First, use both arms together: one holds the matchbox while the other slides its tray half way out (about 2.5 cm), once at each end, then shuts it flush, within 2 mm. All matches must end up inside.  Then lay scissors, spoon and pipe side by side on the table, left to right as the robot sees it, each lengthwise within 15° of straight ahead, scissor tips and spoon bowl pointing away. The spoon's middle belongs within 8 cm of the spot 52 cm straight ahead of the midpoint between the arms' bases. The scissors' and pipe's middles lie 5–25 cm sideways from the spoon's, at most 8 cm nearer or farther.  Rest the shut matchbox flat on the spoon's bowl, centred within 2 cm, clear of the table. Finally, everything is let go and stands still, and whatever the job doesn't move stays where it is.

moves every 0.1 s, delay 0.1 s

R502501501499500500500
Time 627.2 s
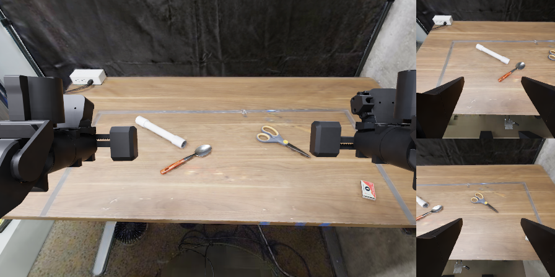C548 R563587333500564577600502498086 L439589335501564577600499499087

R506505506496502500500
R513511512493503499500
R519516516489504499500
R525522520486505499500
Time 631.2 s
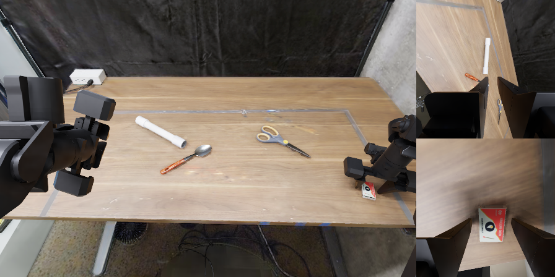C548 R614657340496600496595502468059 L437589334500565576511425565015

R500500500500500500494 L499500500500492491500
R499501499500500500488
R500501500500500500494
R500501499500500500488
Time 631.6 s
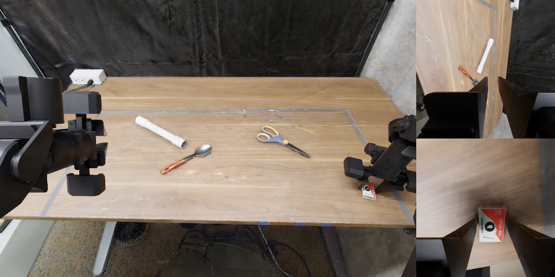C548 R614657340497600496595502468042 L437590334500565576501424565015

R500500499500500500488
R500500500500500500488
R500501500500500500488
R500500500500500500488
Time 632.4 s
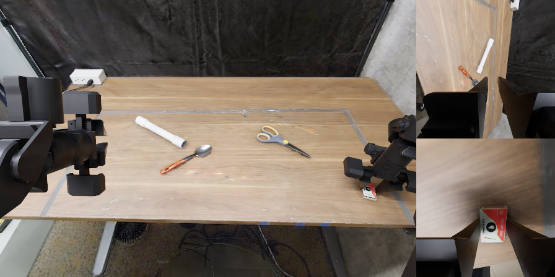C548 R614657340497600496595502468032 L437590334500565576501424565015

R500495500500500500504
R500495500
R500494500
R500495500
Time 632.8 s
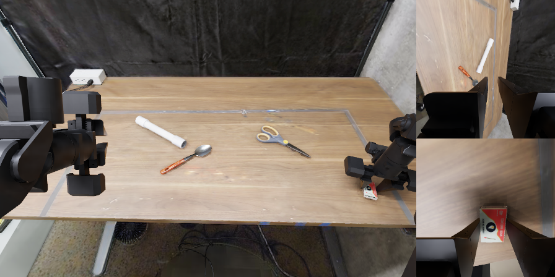C548 R614656340496600496595502468032 L437590334500565576501424565015

R500495501
R500495500
R500496500
R500495501
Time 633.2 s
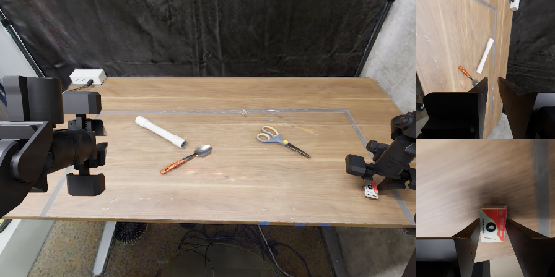C548 R614654340496600496595502468032 L437590334500565576501424565015

R500495500
R501495500
R500495500
R500495500
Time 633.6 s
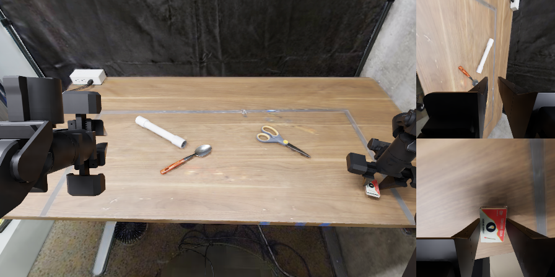C548 R614652340496600496595502468032 L437590334500565576501424565015

R500497500
R500499500500476500500
R500500500500453500500
R500499501500441499500
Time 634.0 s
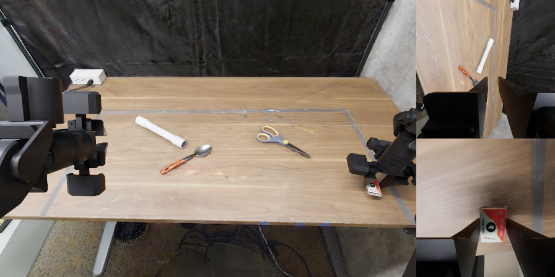C548 R614651340497600496600503499032 L437590334500565576501424565015

R500500500500441499500
R500500499500441500500
R500500500500442500500
R501500500500442500500
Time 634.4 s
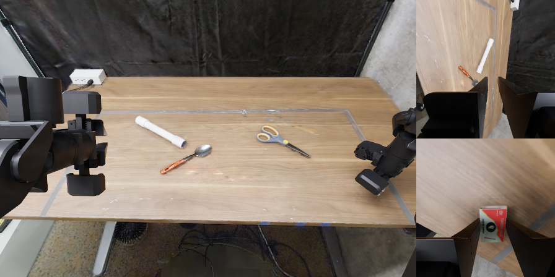C548 R614651340498600495569505572032 L437590334500565576501424565015

R501500499500441500500
R500500500500441500500
R500500500500441500500
R500499499500441499500
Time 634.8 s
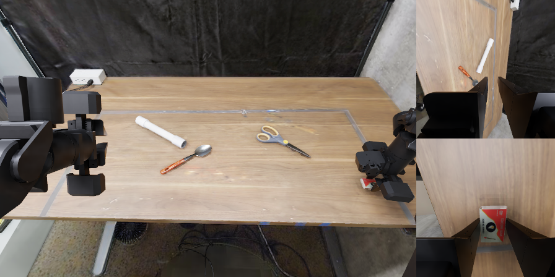C548 R614651340499600496495504600032 L437590334500565576501424565015

R500499500500442499500
R500501500500465500500
R501500500500488500500
hold
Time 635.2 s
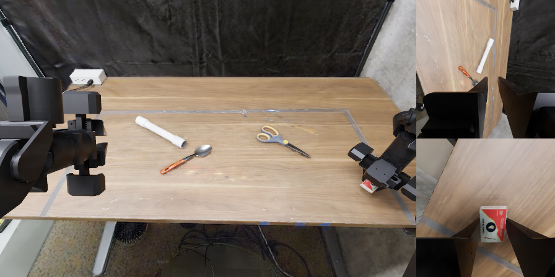C548 R614651340500600497445503584032 L437590334500565576501424565015

hold
hold
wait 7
R492496502
R469486507500499500500
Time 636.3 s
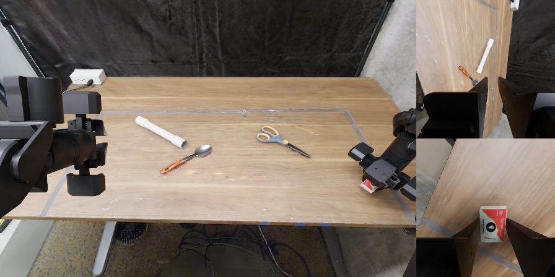C548 R614651340500600497446503584032 L437590334500565576501424565015

R440474512500497500500
R417465510500496500500
R406460501500496500500
R406460491500496500500
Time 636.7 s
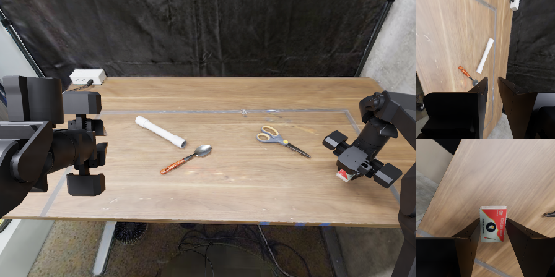C548 R589640344501600497442503582032 L437590334500565576501424565015

R415463483500497500500
R434471480500497500500
R460483485
R485493493
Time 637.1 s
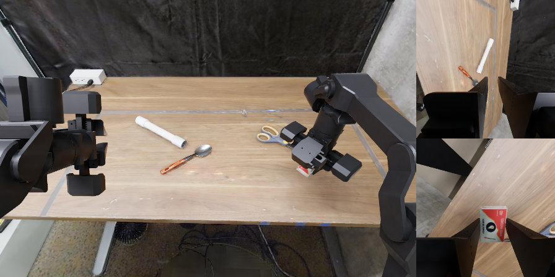C548 R558626338502600497439504579032 L437590334500565576501424565015

R498499498
hold
hold
hold
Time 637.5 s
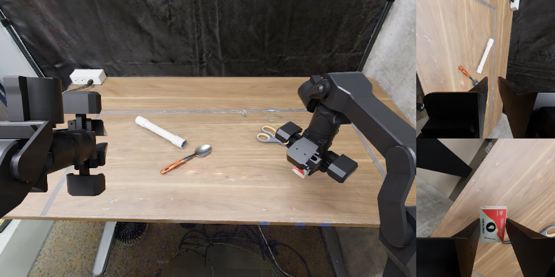C548 R556626337502600496439504579032 L437590334500565576501424565015

L502501501
L505501505501502500500
L510502512503504500500
L516504518504505500500
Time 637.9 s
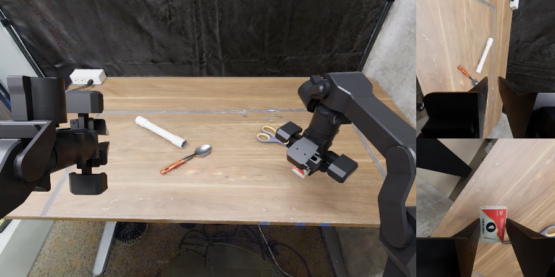C548 R556625337502600496439504579032 L438590336501564577502423564015

L523506522504506500500
L528507525505508500500
L534509528507509499500
L541511528507510499500
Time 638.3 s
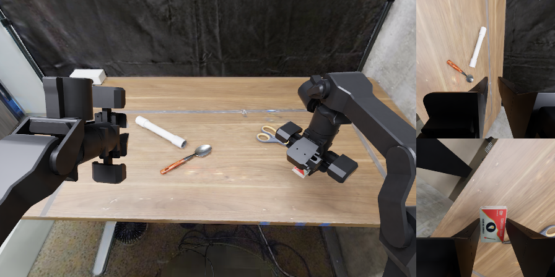C548 R556625337502600497439504579032 L449593346510558581508419558015

L547511527508511498500
L551513524508512498500
L556515521509512498500
L561516516509513497500
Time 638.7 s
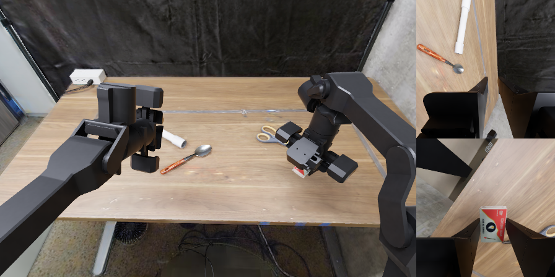C548 R556625337502600497439504579032 L470598357525548584514412546015

L563518510509513496500
L564517504510513496500
L565518498509514496500
L565519491509514495500
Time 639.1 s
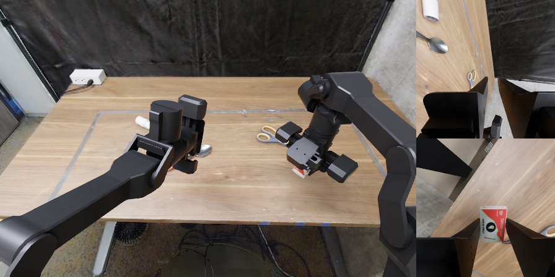C548 R556625337502600497439504579032 L496606359543535583517407531015

L563519485508513495500
L559519479508513495500
L555518475508513494500
L550517472507512494500
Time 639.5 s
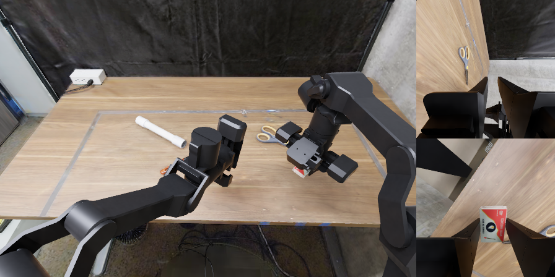C548 R557625337502600497439504579032 L520613352559522577514403517015

L545516469506511495500
L539513468506510495500
L533513469505510495500
L527512471504509495500
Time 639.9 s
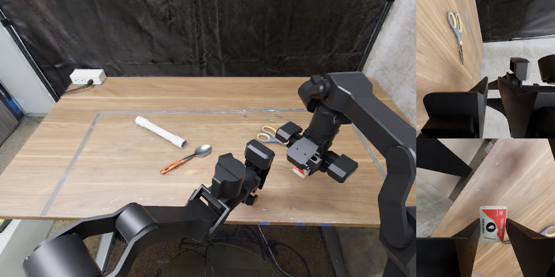C548 R557625337502600497439504579032 L537619339572511569508401507015

L522510475503507496500
L517508478502505497500
L512505485502504498500
L506503490501503499500
